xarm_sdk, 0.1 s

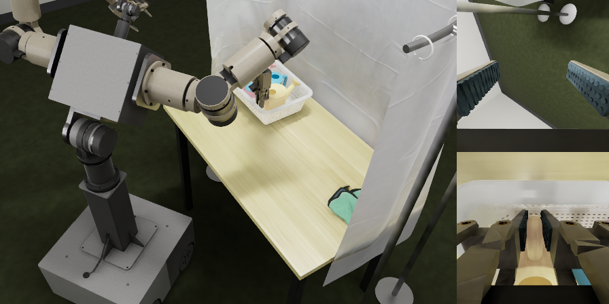R 567 -429 91, 0 0 -100, 56 83 0, 15. L 600 128 314, 60 -18 -78, -64 47 -60, 75. Base. Camera -845 -940 1349, 63 29 -72, 42 -91 0
right.set_servo_cartesian([566.9, -428.8, 90.6, -179.8, 0.2, 146.0])
right.set_gripper_position(169)
left.set_servo_cartesian([599.8, 127.5, 314.0, -142.3, 9.7, -118.6])
left.set_gripper_position(849)
base.move(0.0, 0.0, 0.0)

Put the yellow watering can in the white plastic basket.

right.set_servo_cartesian([567.5, -428.5, 86.0, -179.8, 0.2, 145.9])
right.set_gripper_position(0)
left.set_gripper_position(850)
